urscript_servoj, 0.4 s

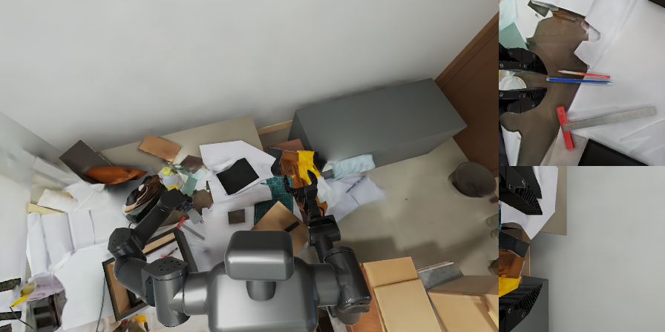R joints 18 -13 2 -108 -9 8 3, 490 -229 246, 96 15 -24, 16 -99 3, 105. L joints -33 50 -63 -75 -54 -16 -52, 406 349 46, 14 10 -99, -63 78 -1, 21. Camera 28 21 1394, 41 -2 -91, -6 -100 -1
servoj([0.3225, -0.2289, 0.0424, -1.8870, -0.1584, 0.1320, 0.0510]) # right
rq_move(0) # right
servoj([-0.5831, 0.8788, -1.1059, -1.3152, -0.9477, -0.2788, -0.9137]) # left
rq_move(205) # left

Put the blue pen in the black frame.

servoj([-0.5916, 0.8666, -1.1200, -1.3090, -0.9524, -0.3090, -0.9207]) # left
rq_move(204) # left
